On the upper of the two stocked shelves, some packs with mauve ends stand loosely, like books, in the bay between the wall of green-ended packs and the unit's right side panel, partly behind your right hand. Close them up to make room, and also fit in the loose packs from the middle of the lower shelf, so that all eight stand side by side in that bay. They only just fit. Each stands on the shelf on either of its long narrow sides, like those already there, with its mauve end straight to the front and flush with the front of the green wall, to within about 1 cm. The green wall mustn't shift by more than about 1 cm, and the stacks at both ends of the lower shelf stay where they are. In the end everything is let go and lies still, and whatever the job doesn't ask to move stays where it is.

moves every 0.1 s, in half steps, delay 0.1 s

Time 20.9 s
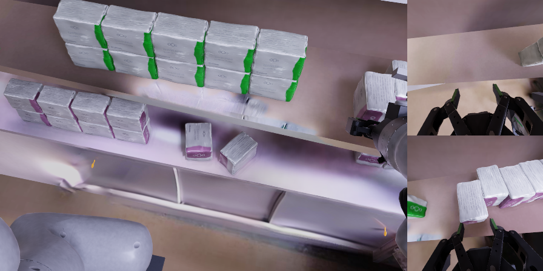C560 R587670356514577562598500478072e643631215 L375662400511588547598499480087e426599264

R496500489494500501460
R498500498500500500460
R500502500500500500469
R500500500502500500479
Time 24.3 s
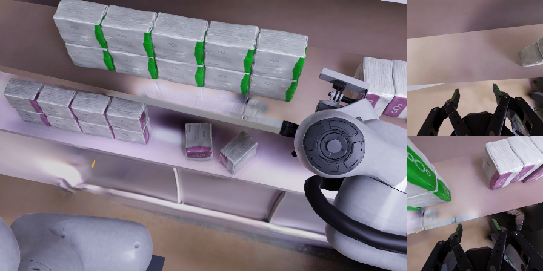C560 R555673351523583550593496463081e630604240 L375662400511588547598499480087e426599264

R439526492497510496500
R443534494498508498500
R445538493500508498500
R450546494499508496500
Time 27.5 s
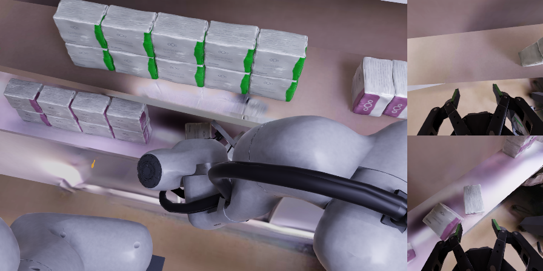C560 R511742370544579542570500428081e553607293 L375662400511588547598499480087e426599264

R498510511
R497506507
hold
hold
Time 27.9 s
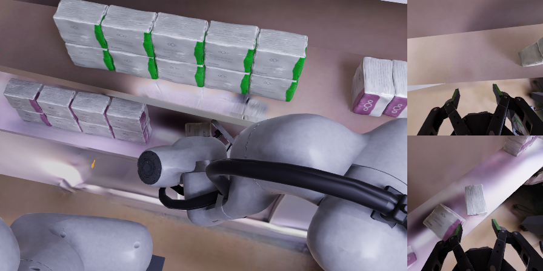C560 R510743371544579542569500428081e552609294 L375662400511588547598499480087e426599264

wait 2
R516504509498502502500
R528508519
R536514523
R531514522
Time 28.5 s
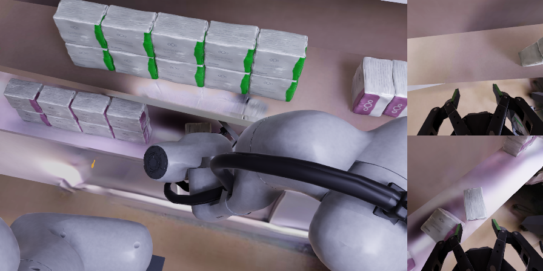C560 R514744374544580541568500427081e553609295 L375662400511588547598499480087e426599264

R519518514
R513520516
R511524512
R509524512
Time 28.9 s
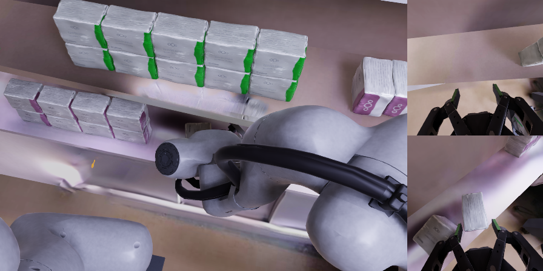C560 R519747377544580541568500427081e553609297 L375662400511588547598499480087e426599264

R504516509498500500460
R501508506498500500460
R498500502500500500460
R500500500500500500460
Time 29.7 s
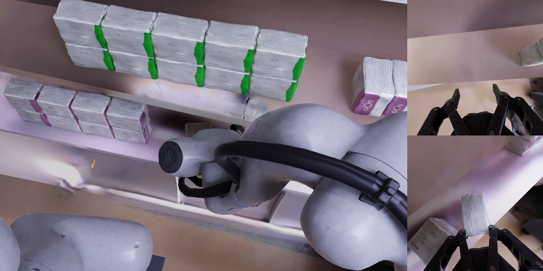C560 R520750378544580540568500427051e552611298 L375662400511588547598499480087e426599264

R499490496
R499480494
R499468486
R500466482
R501468473
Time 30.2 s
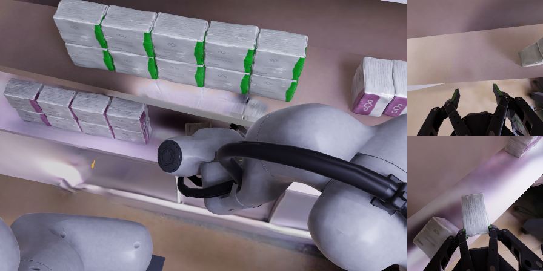C560 R519746377544580541568500427051e554608296 L375662400511588547598499480087e426599264

R500470471
R500482482
R501494494
hold
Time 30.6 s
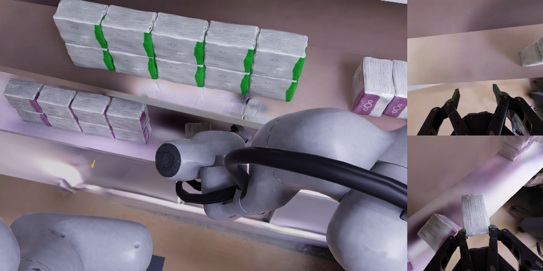C560 R519741372544580541568500427051e557605293 L375662400511588547598499480087e426599264

hold
hold
hold
hold
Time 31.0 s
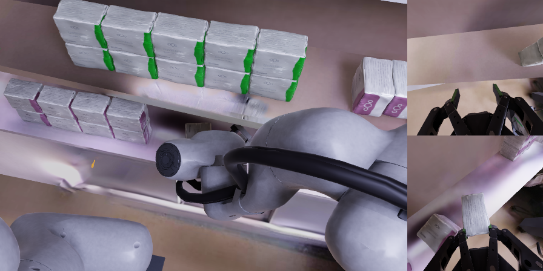C560 R519741373544580540568500427051e557605292 L375662400511588547598499480087e426599264

hold
R502490479500494498490
R502480459499488494490
R504466440499486494490
R504462442499488494490
R508454441499486494490
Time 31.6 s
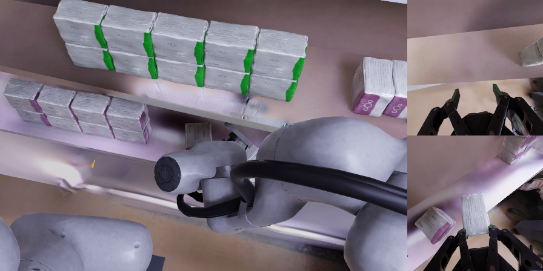C560 R519737364543579543574496432051e561601287 L375662400511588547598499480087e426599264

R509448437498484492490
R512426432501484494490
R515414434499484494490
R518404441499484496490
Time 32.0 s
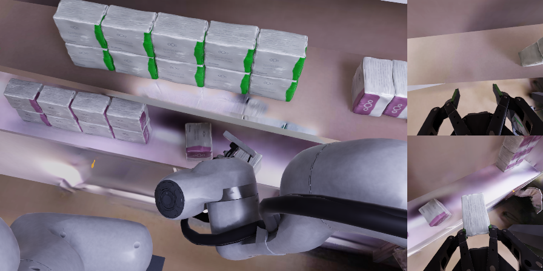C560 R521724352542578547581492442051e572595276 L375662400511588547598499480087e426599264

R517404447500486498490
R520400459500488500490
R521398465500490502490
R522396471500490502490
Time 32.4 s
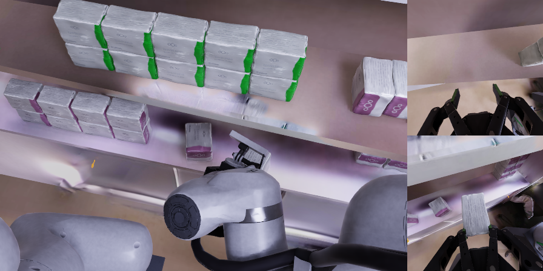C560 R524704342537578551586492450051e592591263 L375662400511588547598499480087e426599264

R523396473500490502490
R526396478500490502490
R531396481501490504490
R542400485501490504490e587534445
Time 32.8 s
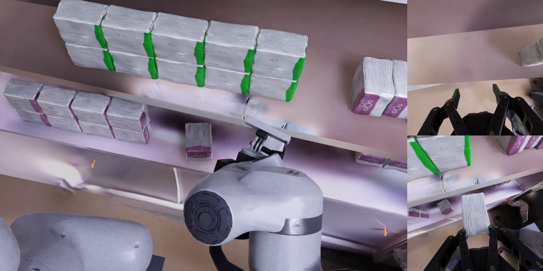C560 R528682337531578554590494457051e611594252 L375662400511588547598499480087e426599264

R549404488501488504490e585542447
R557424498501488504490
R558442502501490504490
R561468510500490502490
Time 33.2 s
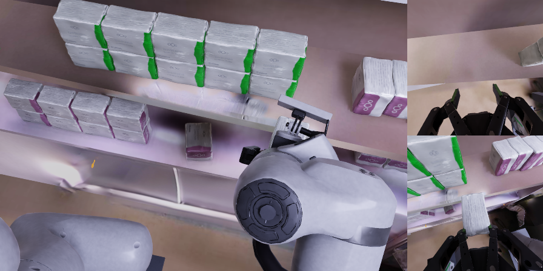C560 R538664335524579556593497465051e629603243 L375662400511588547598499480087e426599264

R563478515502490502490
R563496519500490502490
R564502523500490502490
R561506528500490502490
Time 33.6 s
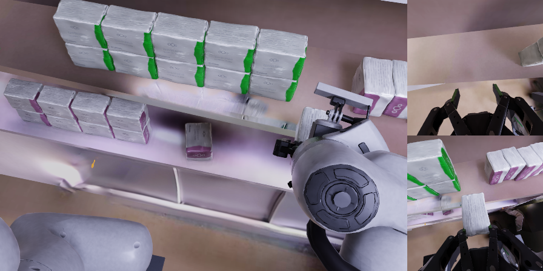C560 R551660338518580557596499471051e641613238 L375662400511588547598499480087e426599264

R562506530502492502490
R557508537502492502490
R554508542502494502490
R540508553
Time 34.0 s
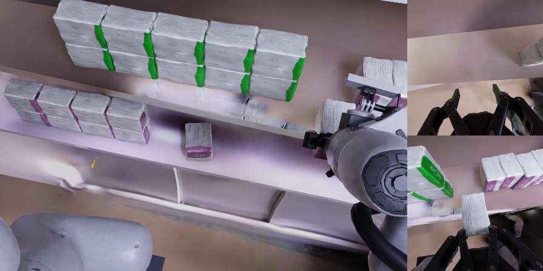C560 R563662344514580558597500477051e648621234 L375662400511588547598499480087e426599264

R527506562500498500490
R516506564
R512502559
R509498541
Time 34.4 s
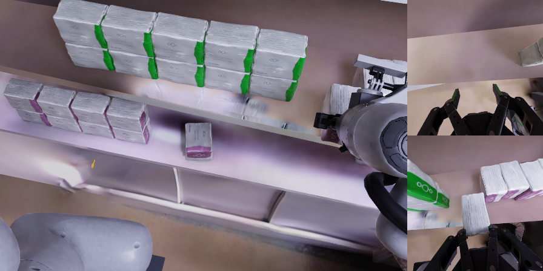C560 R568664356512581558598500479051e648620236 L375662400511588547598499480087e426599264

R509500533
R509500531
R508500529
R505498523
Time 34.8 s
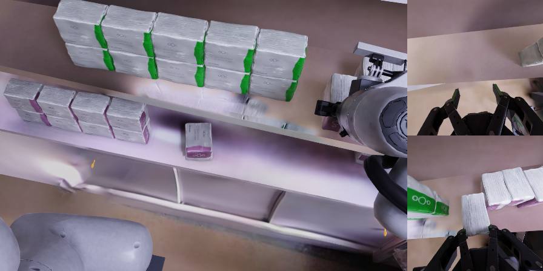C560 R569664362512581558598500479051e645616238 L375662400511588547598499480087e426599264

R504498520
R503498514
R506500509
R512500508
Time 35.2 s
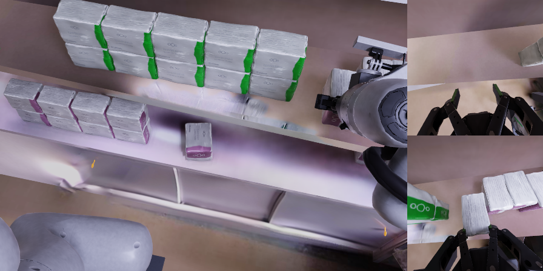C560 R570664365512581558598500479051e644614240 L375662400511588547598499480087e426599264

R515502511
R512502510
R507502505
hold
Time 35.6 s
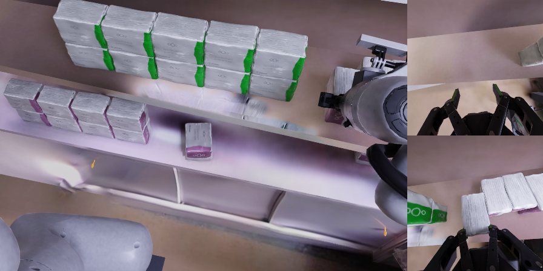C560 R572665367512580558598500479051e644615240 L375662400511588547598499480087e426599264

hold
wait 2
R502498500502500500522
R500498500502500500522
R500498500500500500522
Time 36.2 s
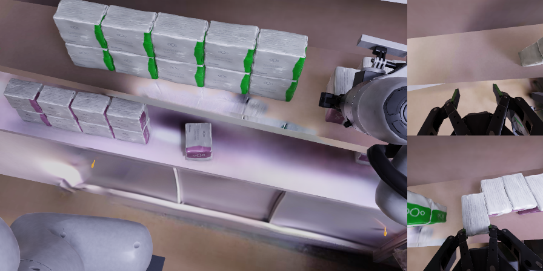C560 R572665367512580559598500479054e644615239 L375662400511588547598499480087e426599264

R500500500500500500515
R494510481500500500505
R490520463
R489526449
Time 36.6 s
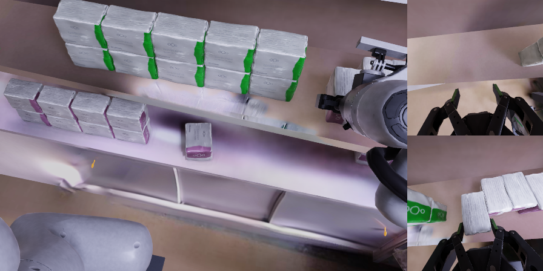C560 R571666365512580559598500479073e645616238 L375662400511588547598499480087e426599264

R492522451
R494512471502500500460
R497504486502500500460
R500498500500500500460
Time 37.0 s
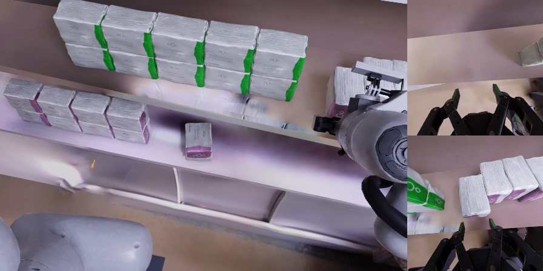C560 R570670357512579559598500479064e647620234 L375662400511588547598499480087e426599264

R500498500500500500469
R498498500500500500479
R498500498500500500489
R501500514
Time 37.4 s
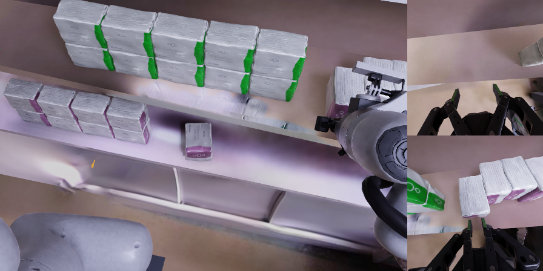C560 R570670357513579560598500479029e647620234 L375662400511588547598499480087e426599264

R506500529
R509500541
R507500535
R505500525
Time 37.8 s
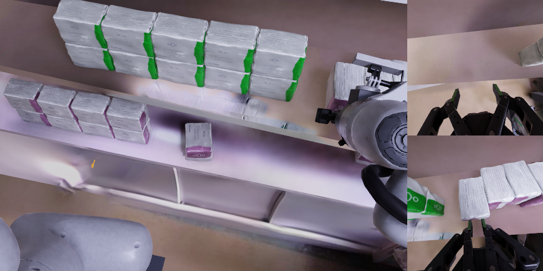C560 R571670362513580559598500479029e646617237 L375662400511588547598499480087e426599264

R503500514
R502500512
R503500514e503498514
R504500518e504496518
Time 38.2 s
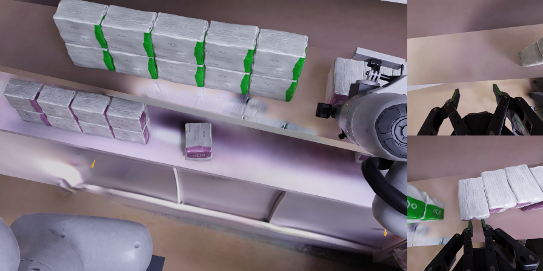C560 R572670365513579559598500479029e645615238 L375662400511588547598499480087e426599264

R502500518
R501498516
R502498512
R499500506
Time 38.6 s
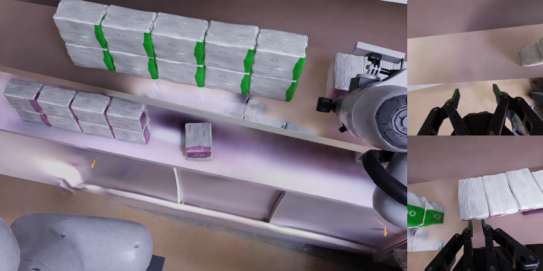C560 R572670368513580559598500479029e645614241 L375662400511588547598499480087e426599264

hold
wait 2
R488500482
R476500462
R457500450502502498500
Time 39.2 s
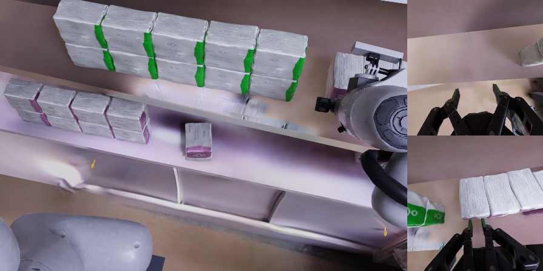C560 R570670367512579560598500479029e644614241 L375662400511588547598499480087e426599264

R450502457
R438506470504502497540
R436506477504502497540
R435506483504504497540
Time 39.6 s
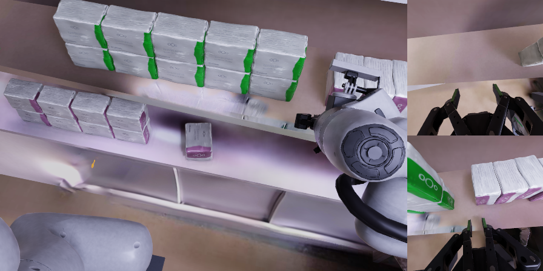C560 R559671359514578561598499479036e642612243 L375662400511588547598499480087e426599264

R434506487504504497540
R435508493504502497538
R433510492504502497529
R436516495504502497520
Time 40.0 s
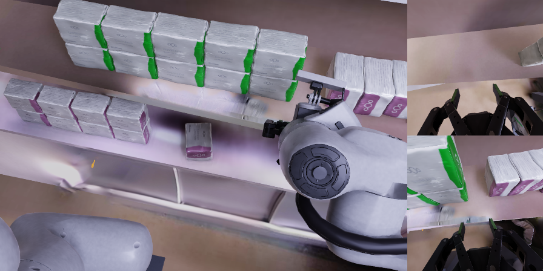C560 R546672357516576563597498477073e633604249 L375662400511588547598499480087e426599264

R434520498504502497510
R439530501504500497500
R443534502
R447540503504498499500
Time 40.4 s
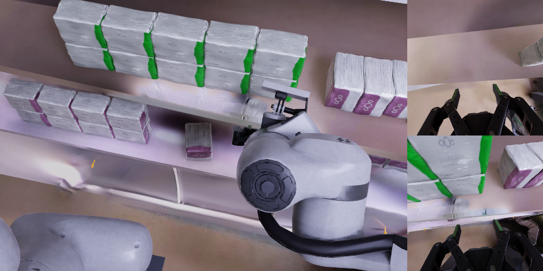C560 R533678356518574565597496477088e620597255 L375662400511588547598499480087e426599264

R450544506504498499500
R457550509504496497500
R459554509
R461554510504496499500
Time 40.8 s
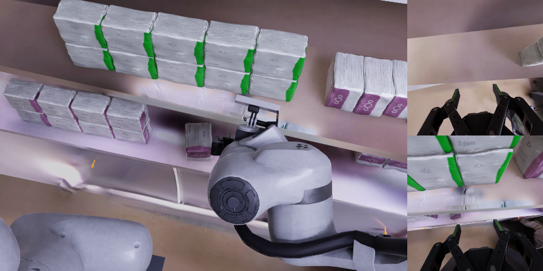C560 R523688357518573566598495479088e608593261 L375662400511588547598499480087e426599264

R466556511
R470560512502496500500
R472560514502494498500
R475560516502494500500
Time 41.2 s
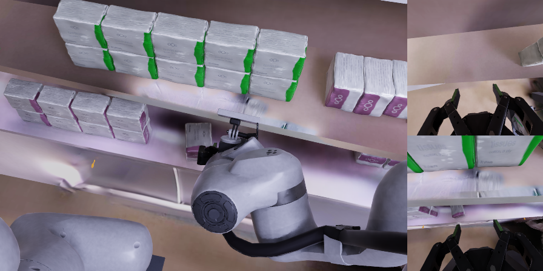C560 R516700359517572568598494482088e595591267 L375662400511588547598499480087e426599264

R477562515502494500500
R477562517
R475560519502494502500
R474560520500494502500
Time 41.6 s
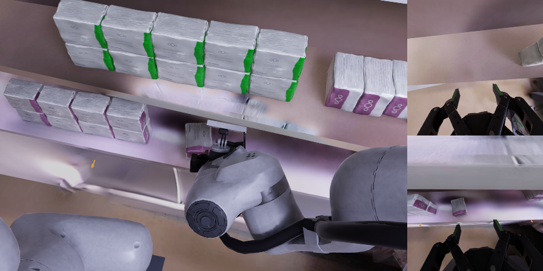C560 R512713361514571569599493486088e582592273 L375662400511588547598499480087e426599264

R475560519500494502500
R475560519500494502500
R474562520500494502500
R476562521498494502500
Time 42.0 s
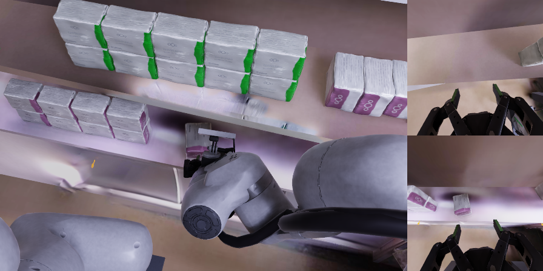C560 R507726365511571570599494491088e570596279 L375662400511588547598499480087e426599264

R472560524496494503500
R472560524497492505500
R475556526497494505500
R483534516
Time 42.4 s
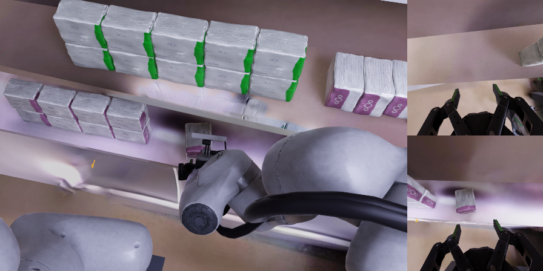C560 R502739369506573568600496496088e559602286 L375662400511588547598499480087e426599264

R484528513498496502500
R484526512498496502500e487516525
R485536515496496503500e482522530
R487526515
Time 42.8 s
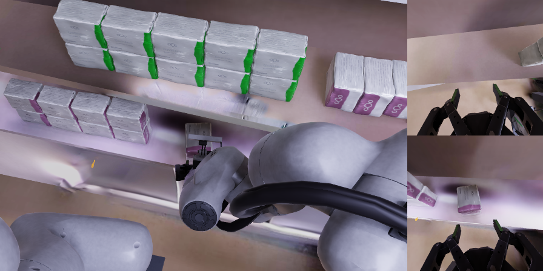C560 R499745372503574567600497498088e554606290 L375662400511588547598499480087e426599264

R488514509499496504500
R491512506
R493516508
R493514508498500500500
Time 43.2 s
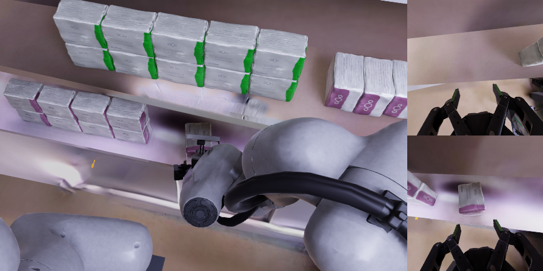C560 R497749374501574567600499500088e551609293 L375662400511588547598499480087e426599264

R491512506
R493512508498498502500
R493514508
R495508505
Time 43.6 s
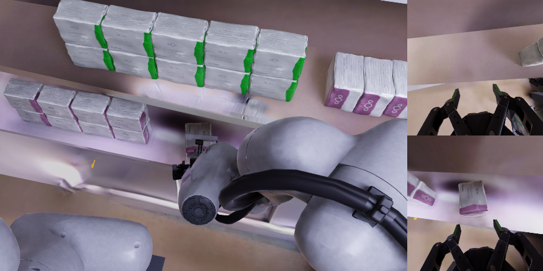C560 R496752375500575566600499501088e549611295 L375662400511588547598499480087e426599264

hold
hold
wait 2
R500506518
R500512537498500500500
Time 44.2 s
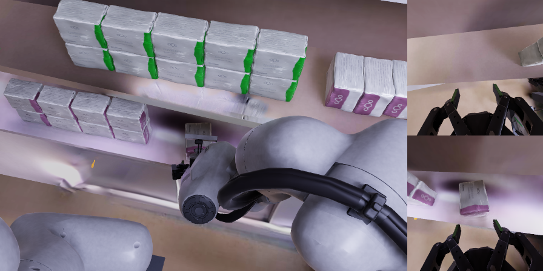C560 R495753376499575566600500502088e549612296 L375662400511588547598499480087e426599264

R499516543
R497514535
R495506526
R497504525
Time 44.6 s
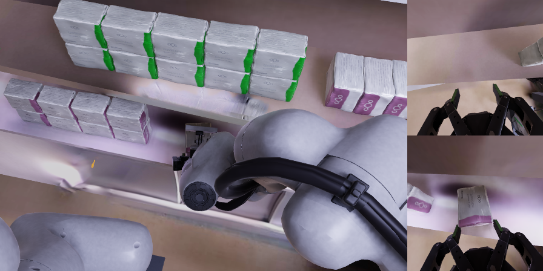C560 R495755383499576565600500501088e547615300 L375662400511588547598499480087e426599264

R500502518498502500460
R502502510498502500460
R498500500500500500460
R500502500500498500460
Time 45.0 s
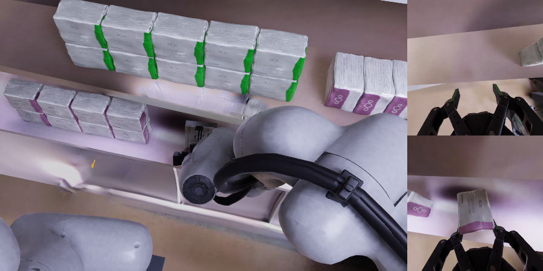C560 R495755386499576565600500501071e547616301 L375662400511588547598499480087e426599264

R500502500500500500460
R500502500500500500460
R500490498500500500460
R499480496
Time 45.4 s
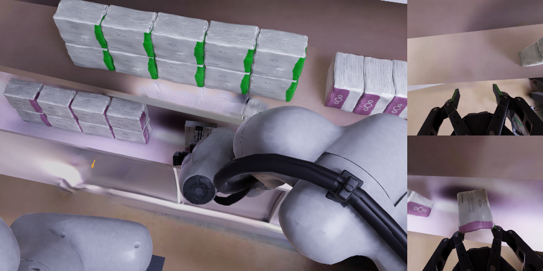C560 R495755386499576565600501501068e547616301 L375662400511588547598499480087e426599264

R498468488
R498466480
R497468474
R496470472
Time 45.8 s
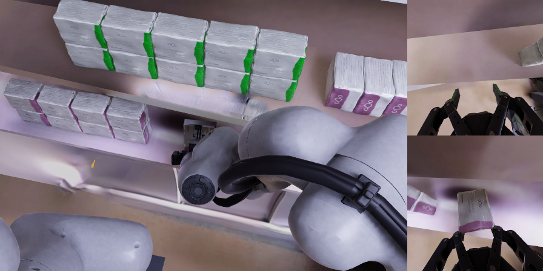C560 R494750383499576565600501501068e549612298 L375662400511588547598499480087e426599264

R499480484
R503492495
R502500502
hold
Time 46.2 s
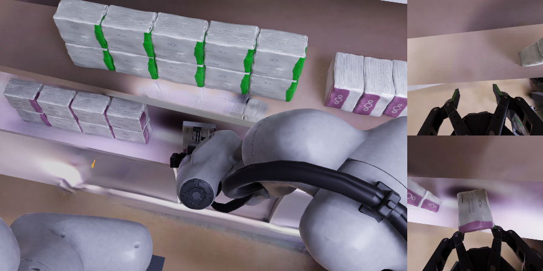C560 R494747380499576565600500501068e551610296 L375662400511588547598499480087e426599264

R498496502
R498498502
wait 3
R515492485502500491490
R532484469505500485490
R545476452508502480490
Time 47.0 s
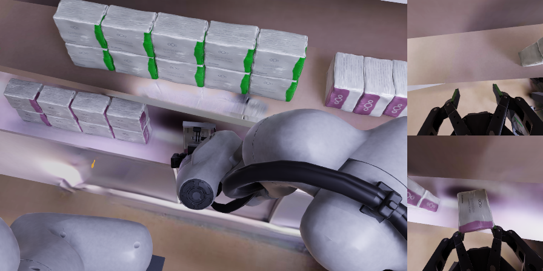C560 R496746379501575566600497502068e552609295 L375662400511588547598499480087e426599264

R545472450508502480490
R548472455506504478490
R546470456506504478490
R546468456506504478490
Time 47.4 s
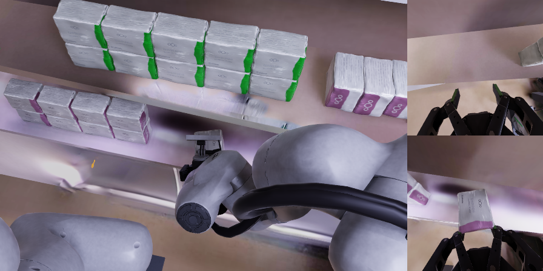C560 R505741370513571569598482500068e557603287 L375662400511588547598499480087e426599264

R544466456506502480490
R542464458506502480490
R543462460506504480490
R542460458506506480490
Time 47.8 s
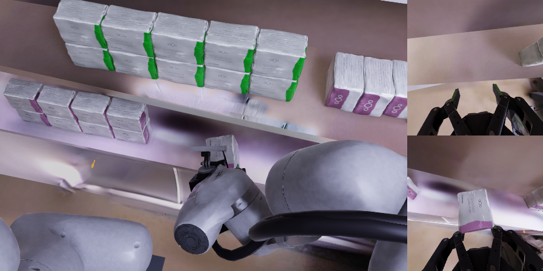C560 R514734361524566572595468497068e563599281 L375662400511588547598499480087e426599264

R540458459506504480490
R550446455507504476490
R559438449507506474490
R561426442508508472490
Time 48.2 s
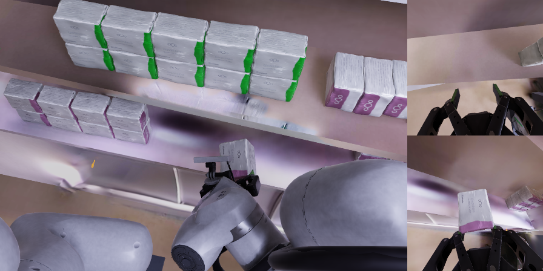C560 R523724353536557573588453493068e570595274 L375662400511588547598499480087e426599264

R559422443508508472490
R560418444508510472490
R558418447508510472490
R557414449506510472490
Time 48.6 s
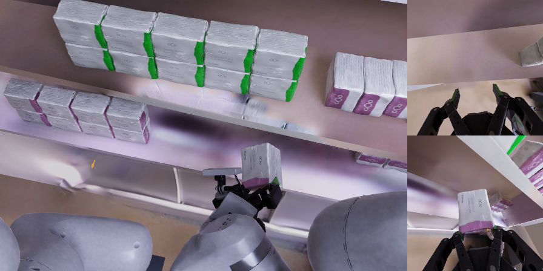C560 R536708342552544573576437484068e580592267 L375662400511588547598499480087e426599264

R555414450506508472490
R554410454506510472490
R554408458506510470490
R552406465504512469490
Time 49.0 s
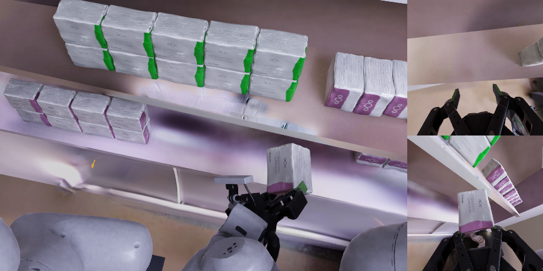C560 R547690332564529571560423477068e590591263 L375662400511588547598499480087e426599264

R551404469501512467490
R542410485495512466490
R533418499491512467490
R512438528486512472490
